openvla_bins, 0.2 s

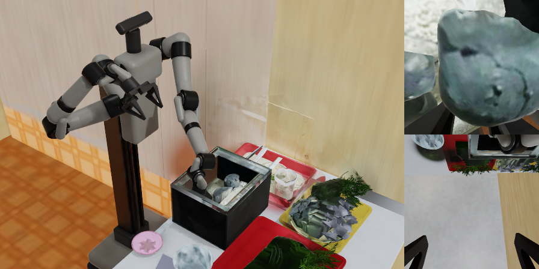R -174 -82 1588, 65 76 0, 56 -48 67, 89. L -33 316 1838, -19 90 41, -87 5 -50, 31. Camera 1337, 0 -83 -56

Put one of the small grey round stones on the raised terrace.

128 128 128 128 128 128 253 128 128 129 128 128 128 91
